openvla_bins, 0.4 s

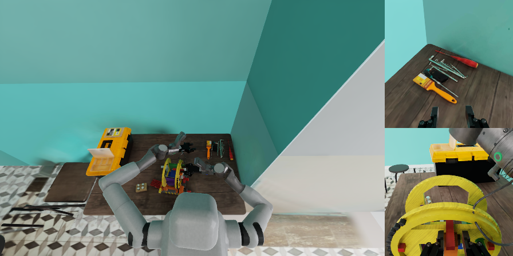R -67 290 1014, -95 7 30, 14 -76 63, 26. L 5 143 1097, 81 -3 59, 48 61 -63, 40. Camera 1192, -1 -64 -77

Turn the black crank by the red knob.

140 127 124 128 128 128 96 96 124 113 127 119 144 155
